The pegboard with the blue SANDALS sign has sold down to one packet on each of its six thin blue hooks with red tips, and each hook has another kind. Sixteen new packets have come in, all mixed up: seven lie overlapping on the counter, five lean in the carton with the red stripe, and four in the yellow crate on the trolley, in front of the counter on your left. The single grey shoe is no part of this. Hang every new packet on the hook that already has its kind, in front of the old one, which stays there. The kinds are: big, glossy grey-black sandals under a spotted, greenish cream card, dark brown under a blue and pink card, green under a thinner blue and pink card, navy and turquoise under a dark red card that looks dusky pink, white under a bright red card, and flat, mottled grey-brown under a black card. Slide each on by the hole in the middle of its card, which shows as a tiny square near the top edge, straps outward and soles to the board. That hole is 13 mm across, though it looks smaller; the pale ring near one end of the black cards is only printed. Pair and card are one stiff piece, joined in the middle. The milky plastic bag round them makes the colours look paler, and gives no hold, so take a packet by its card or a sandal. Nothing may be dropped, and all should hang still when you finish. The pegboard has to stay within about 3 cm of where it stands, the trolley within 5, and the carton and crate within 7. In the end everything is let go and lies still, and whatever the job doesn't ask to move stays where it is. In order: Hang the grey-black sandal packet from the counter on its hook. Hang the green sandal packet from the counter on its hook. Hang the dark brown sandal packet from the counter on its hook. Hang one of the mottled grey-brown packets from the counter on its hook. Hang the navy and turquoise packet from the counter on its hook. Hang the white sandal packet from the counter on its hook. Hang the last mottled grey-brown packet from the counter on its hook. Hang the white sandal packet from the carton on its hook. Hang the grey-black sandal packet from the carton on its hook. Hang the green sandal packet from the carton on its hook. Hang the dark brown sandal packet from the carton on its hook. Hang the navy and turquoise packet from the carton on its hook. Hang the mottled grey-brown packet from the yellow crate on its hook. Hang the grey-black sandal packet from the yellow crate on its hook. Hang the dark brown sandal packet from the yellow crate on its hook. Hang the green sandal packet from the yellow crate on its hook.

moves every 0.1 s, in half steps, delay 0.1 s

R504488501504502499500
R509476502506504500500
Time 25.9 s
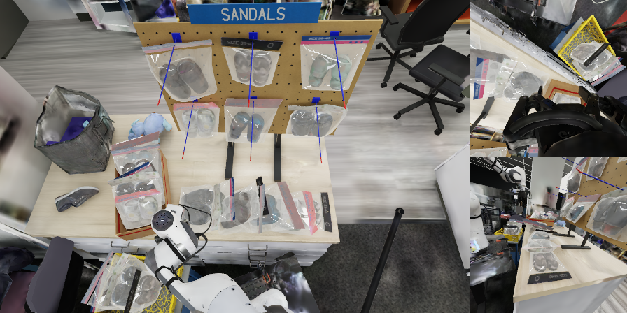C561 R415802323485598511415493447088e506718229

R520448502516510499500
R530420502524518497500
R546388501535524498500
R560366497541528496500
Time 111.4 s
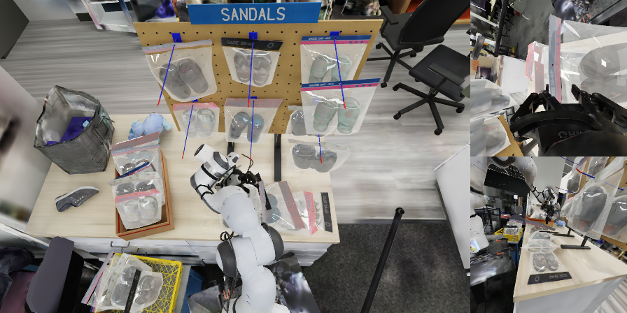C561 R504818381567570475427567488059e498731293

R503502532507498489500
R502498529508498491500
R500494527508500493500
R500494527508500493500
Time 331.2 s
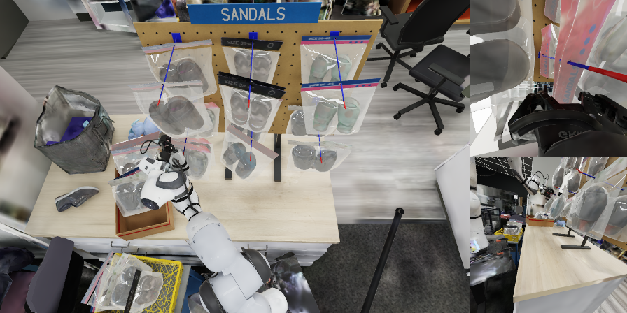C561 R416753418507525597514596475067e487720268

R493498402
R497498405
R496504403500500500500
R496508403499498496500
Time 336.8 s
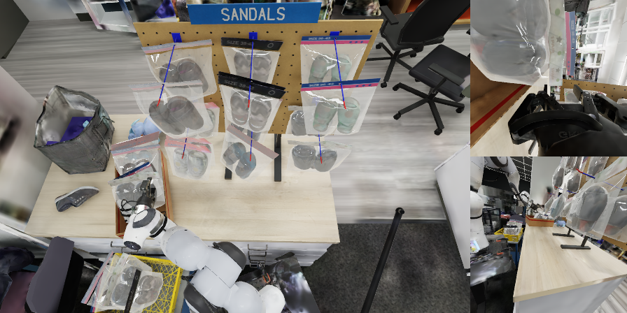C561 R379804388496537593499407537067e471727273

R483508511
R484508511
R486508510
R490506507
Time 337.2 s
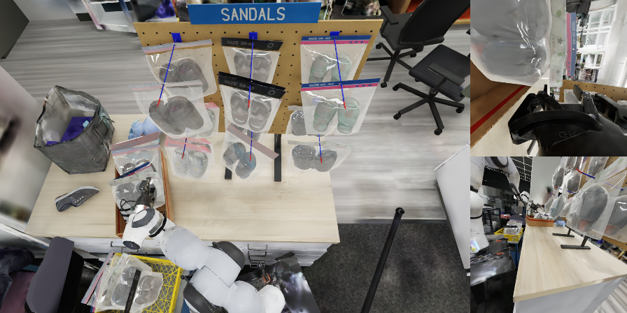C561 R378804389496537593499407537067e471727274

R493504506
hold
hold
R504498499
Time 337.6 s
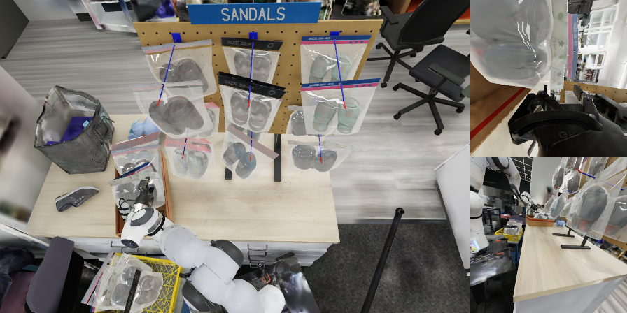C561 R376805390496538592498408538067e469728275

R506498498
R506498498
R506498498
R504498499
R503498497
R503498497
R503498497
R504502505504498499500
R502506512506498500500
R501516531513496500500
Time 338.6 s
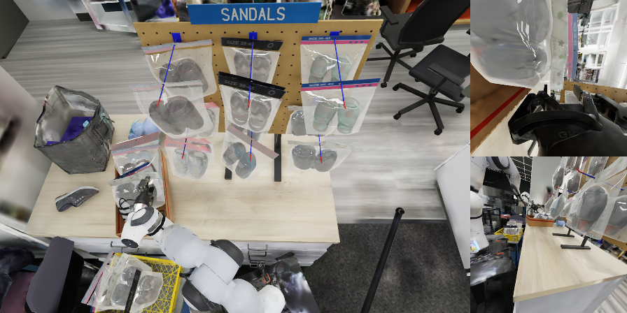C561 R377805390497538592499408538067e469728276

R497524547517494501500
R494532558516496504500
R491534559512496505500
R486526557510496505500
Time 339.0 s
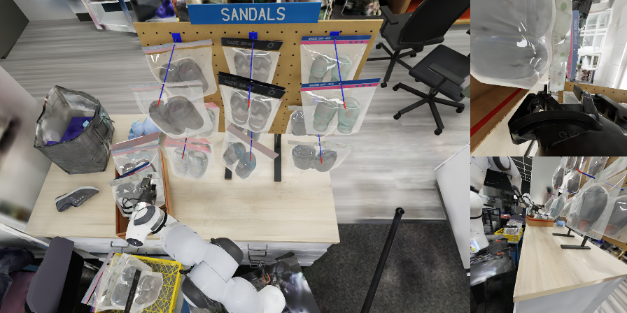C561 R378807395496533594497406533067e468730278

R482516543508496506500
R480512537506496507500
R481510533506496505500
R481510533506496505500
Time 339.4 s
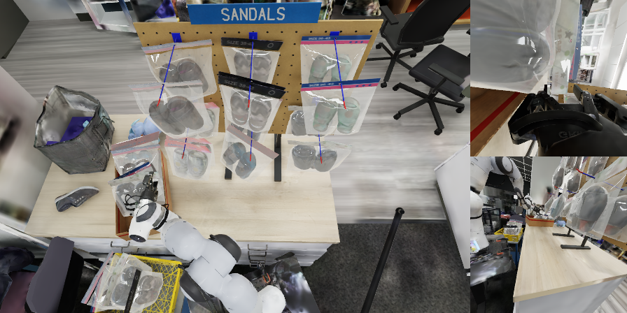C561 R378809400496531595497405531067e467732281

R483510532504496505500
R482512530504496505500
R484512530504496505500
R482512530504494505500
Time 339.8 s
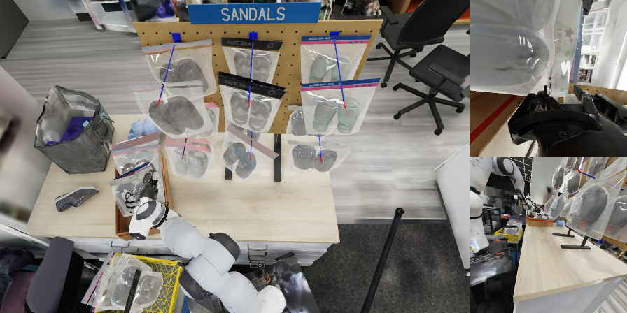C561 R378810403496531595497405530067e466734283

R483512526504494505460
R483510520502494506460
R484510515502494506460
R483508511502494506460
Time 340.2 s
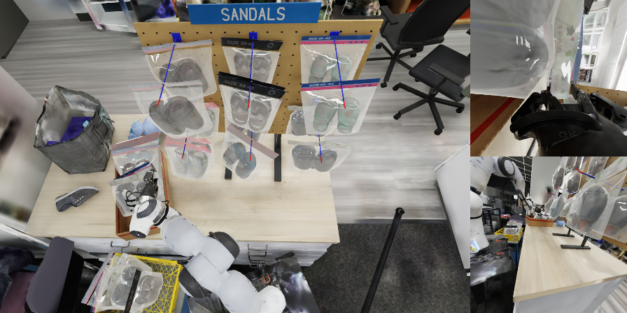C561 R378810405496530595497405530050e465735284

R485506513504496505460
R485506513504496505460
R486506510502496506460
R488504508
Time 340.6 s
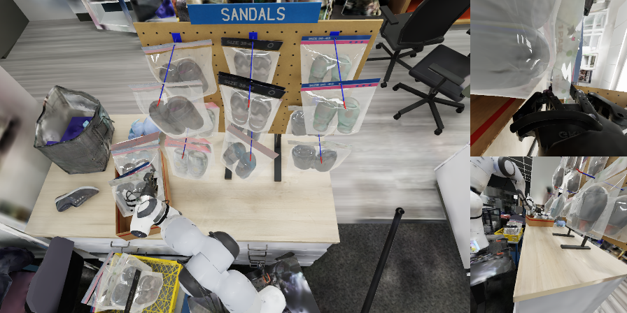C561 R377811405495530595497405530046e465735284

R489502503
R489502499
R491500497
R494500495
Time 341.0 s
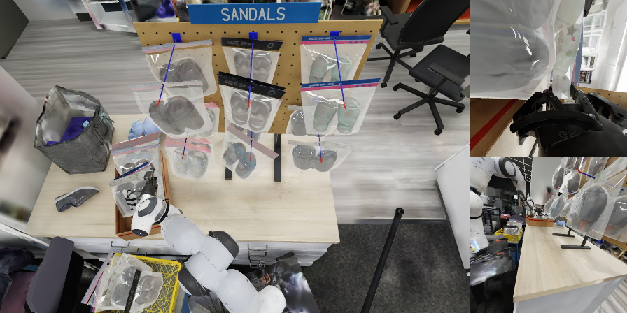C561 R377811407494529595498404529046e464736285

R496500495
R498502494
R498502494
R498502494
R499502496
R501502496
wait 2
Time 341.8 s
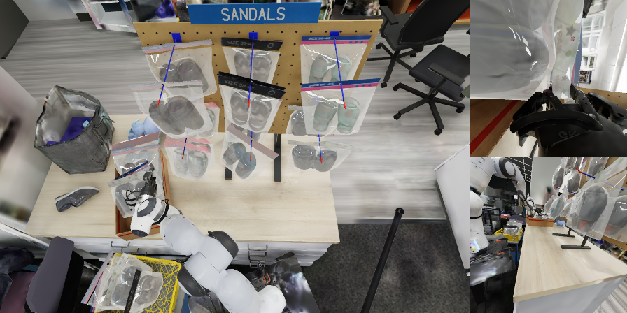C561 R376811406493529595499404529046e464736285

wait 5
R503494497
R503486497
R505464494
R505440490
R507402488
R511368486
R517344487
R523332487
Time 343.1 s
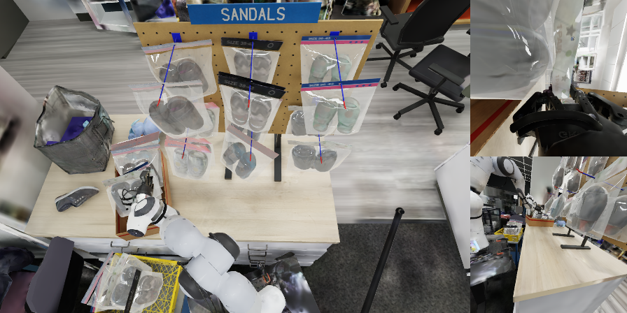C561 R374802404492530595501405530046e466733282

R530344483501502502490
R536362481498504509490
R548392477496506522490
R558418472495508531490
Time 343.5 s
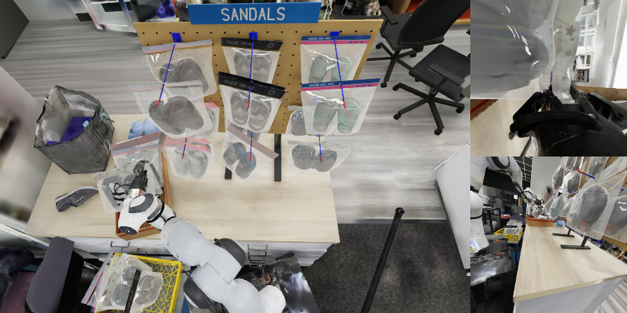C561 R375781402492529595506405529046e472728276

R569438467495510539490
R576448462495510545490
R580452459494512550490
R583450456493512552490
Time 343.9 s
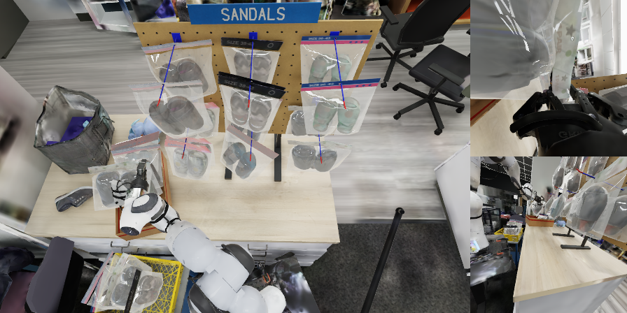C561 R380773398489529595526409531046e478723270

R583446456493512552490
R585446456493512552490
R585446456493514554490
R585448458493514554490
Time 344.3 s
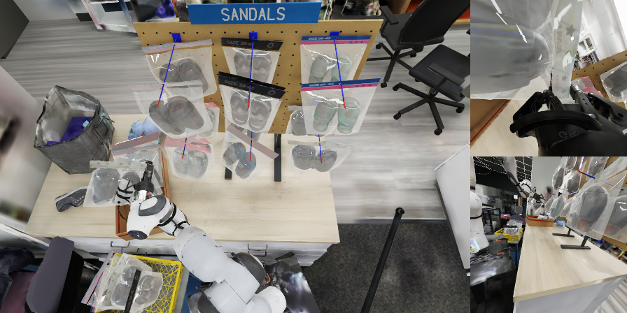C561 R387768392486529595550420532046e485720263

R585450458493514554490
R586450460491514555490
R585450462491514555490
R585448462491514555490
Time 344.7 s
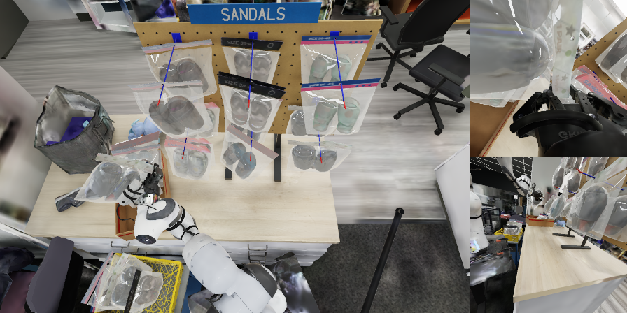C561 R395763387483529594572438532046e492717256

R585448462491514555490
R585450462491516555490
R583450465491516555490
R583450465491516555490
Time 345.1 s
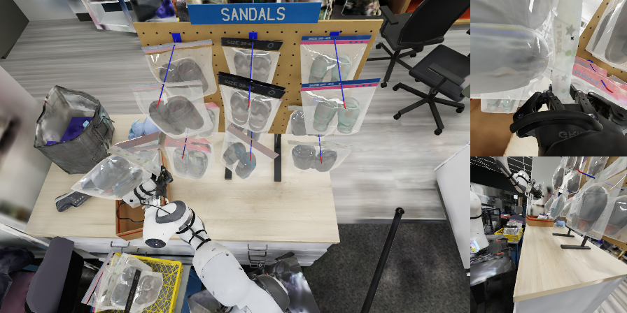C561 R403758382481529594587461530046e499716248

R582450467491514555490
R583450469491514555490
R583450471491514555490
R583450471491514555490
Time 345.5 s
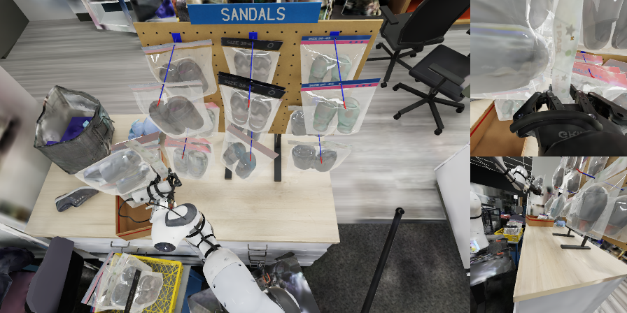C561 R411754378478528594596487526046e506716241

R583450471491514555490
R583450471492514557490
R584450473492514557490
R584450475491514555490
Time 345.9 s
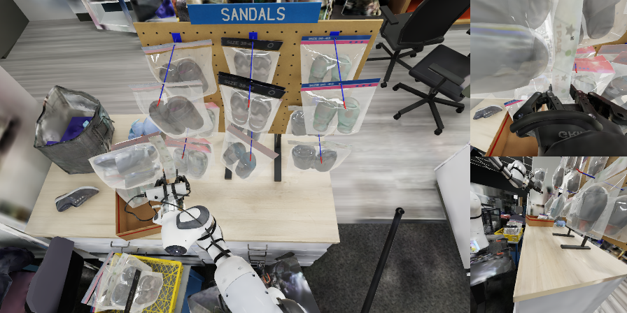C561 R420749374476527593597515520046e512718234

R582450475491514555490
R583450477491514555490
R583452477491512555490
R583452477491512555490
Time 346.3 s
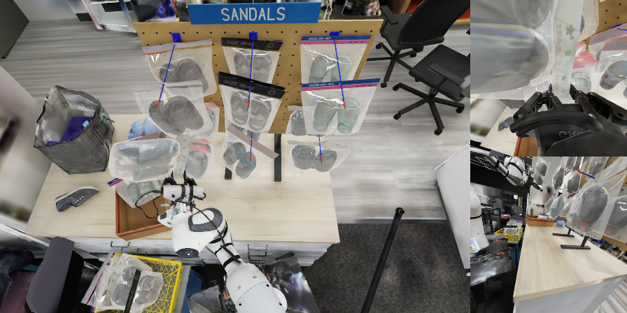C561 R430743371474525593588546513046e518720227

R585452479493512554490
R585450479493512554490
R586450480493512554490
R588452480493512552490
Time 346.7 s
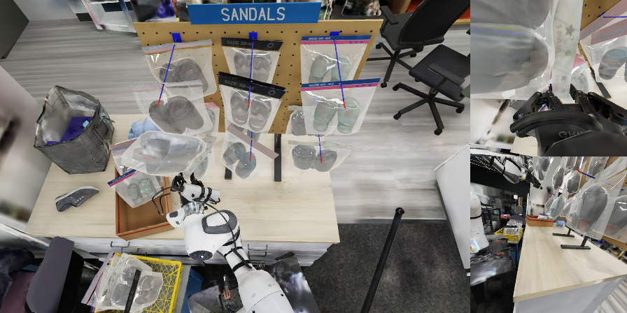C561 R439738369472522593572569505046e523723222

R589452482493510552490
R589454482493510552490
R589454482493510552490
R590454481495510552490
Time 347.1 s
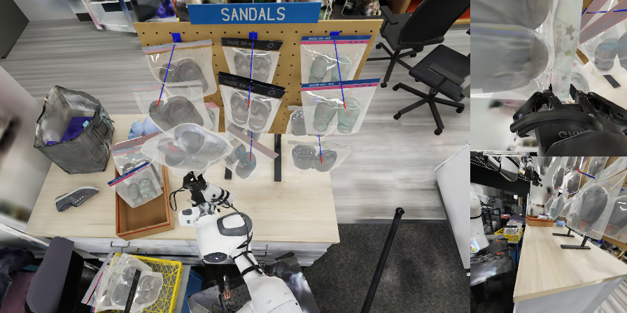C561 R448734367470520593554584499046e528726217

R590456481495510552490
R591456483495510552490
R593458484495510552490
R593458484495510552490
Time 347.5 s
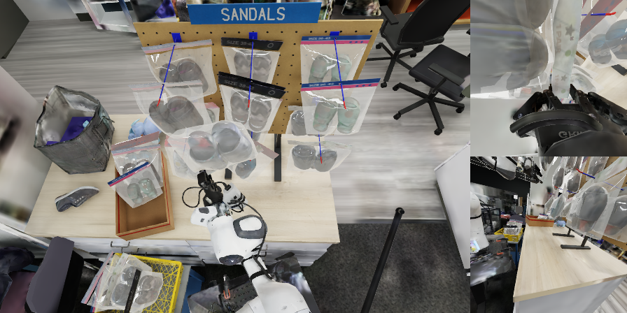C561 R460729365469516594524597492046e532730212

R593460484495510552490
R593462484496510549490
R596464486496508549490
R598466485496508549490e527538465
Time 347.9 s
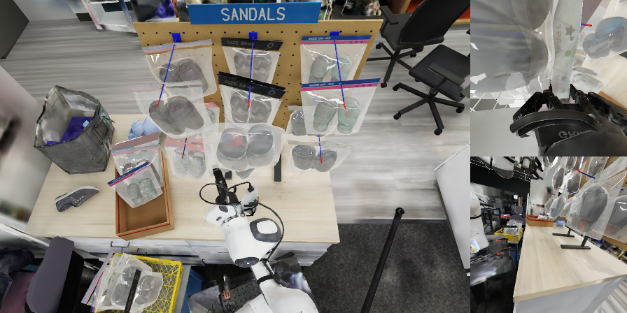C561 R469726364469512594499599487046e535734209

R598468487496508549490
R598470485496510549490
R598474485495510547490
R598476485497510547490
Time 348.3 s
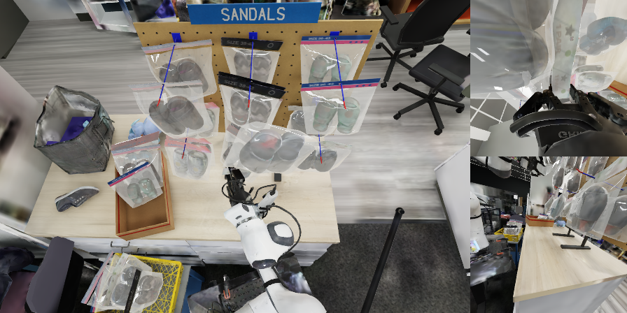C561 R482723363469508595471594483046e539738205

R598478485497508547490
R600480487497508547490
R601482489497510547490
R598484487498510549490e510530472
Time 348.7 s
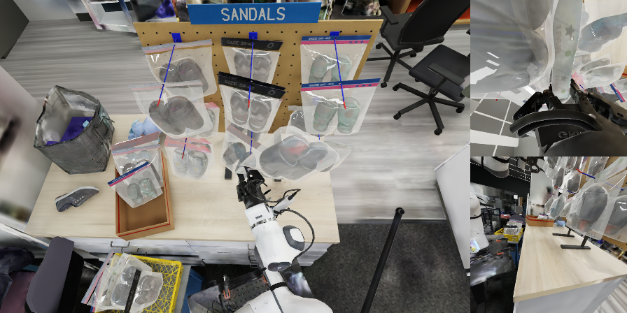C561 R494721363472504596446582480046e542742202

R597488488499510546490
R599490489499510546490
R602494490499510546490
R602496490499510546490
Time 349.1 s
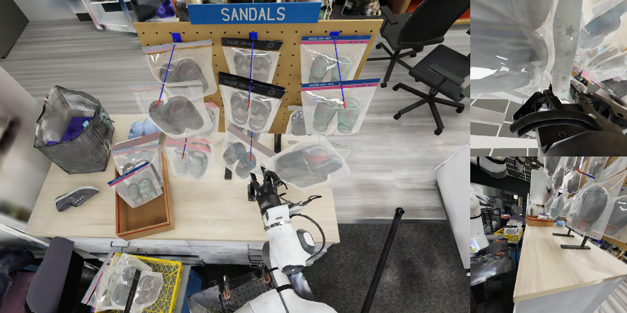C561 R507721362475500597425563480046e544746200

R595498490498510542490
R584498489498510536490
R572498489500508529490
R551494489503506518490
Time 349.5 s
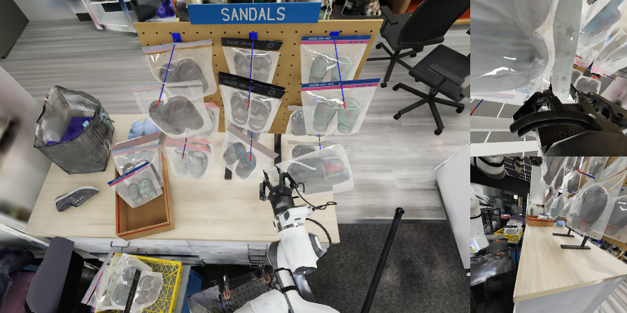C561 R519722362479497598411541482046e545748198

R545494491503506511490
R541494492503506510490
R541494492502506508490
R541494492504506507490
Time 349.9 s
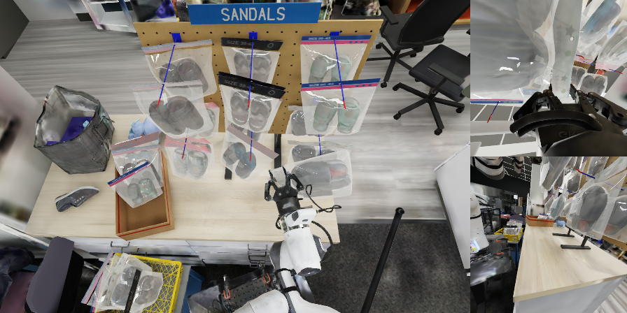C561 R523723362480496598406530482046e545749198

R539494490504506505490
R539494490504506505490
R539494490503506503490
R534492490502506501490
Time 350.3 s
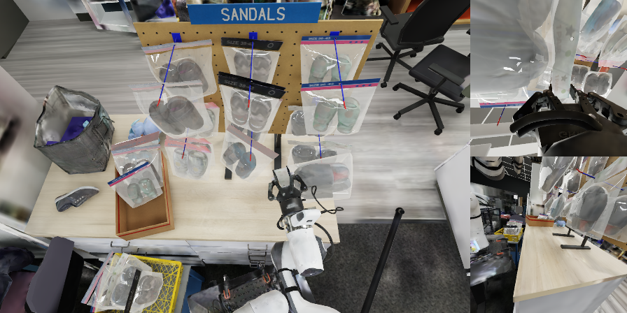C561 R527724362482496598404523483046e545749197

R528490489504506499490
R522488491505504496490
R520490492505504494490
R519490492504504493490
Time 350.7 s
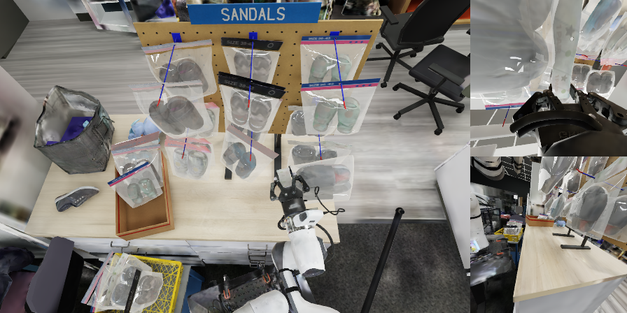C561 R528724362483495598403519484046e545750197

R519488492504504493490
R517488493503504491490
R513490494503504491490
R507494496504502493490
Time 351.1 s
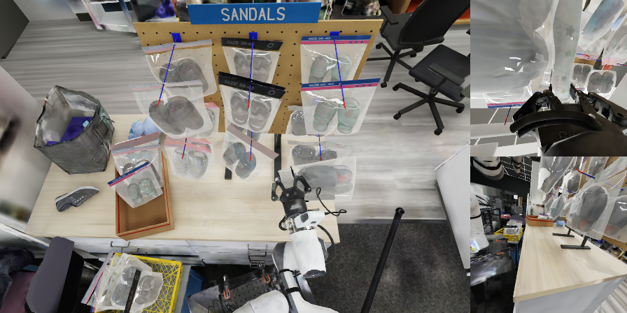C561 R530724361484494599403521485046e545750196

R502496499
hold
R497502503
R497502503
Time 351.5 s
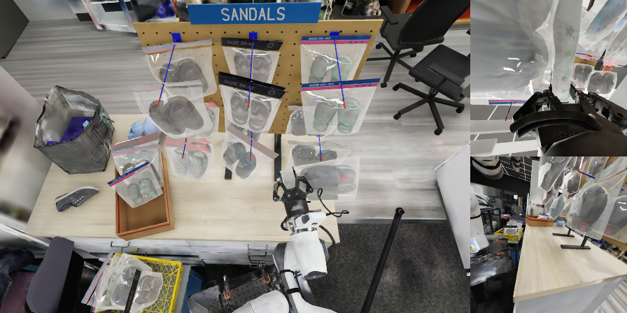C561 R531723361484493599404523486046e544750196

R497502503
R497502503
R497502503
R497502503
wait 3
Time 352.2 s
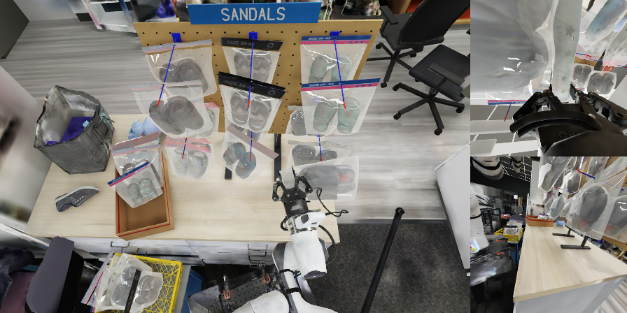C561 R531723361484494599404523486046e544750196

hold
hold
R525506501497502518490
R550512500495504533490
R571522500495506545490
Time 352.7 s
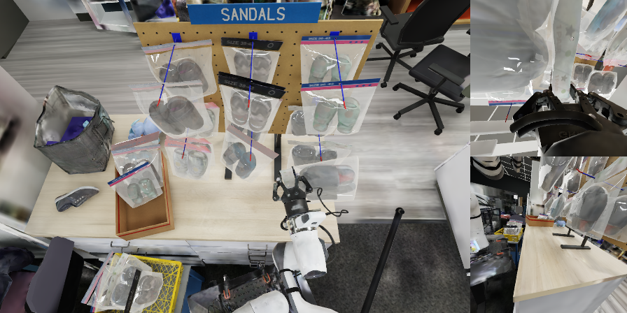C561 R532723361485494599403520486046e544750196

R581530499495508554490
R583532498496508556490
R580536497494508558490
R577540500494506558490
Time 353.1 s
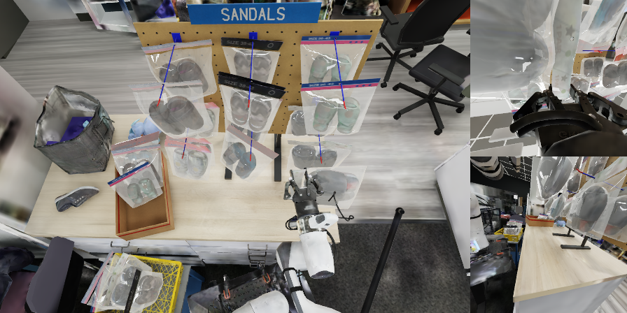C561 R545727362491493599401493491046e545751196

R575540498494506558490
R573542499494506558490
R569540500495506560490
R566540499495506560490
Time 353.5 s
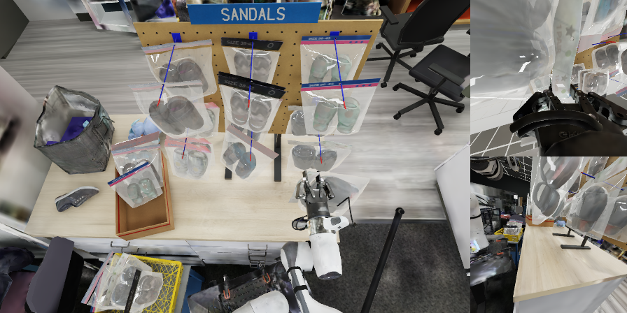C561 R556733362497495600405469495046e546752196

R563542502497506559490
R561544502497506559490
R561544502497506559490
R558546506496506562490
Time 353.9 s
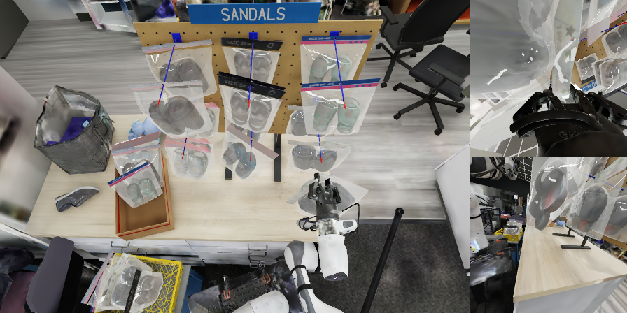C561 R568740362504498600419442502046e547753196

R557546508496506562490
R555546511496506562490
R554546513495506560490
R554546513495506560490
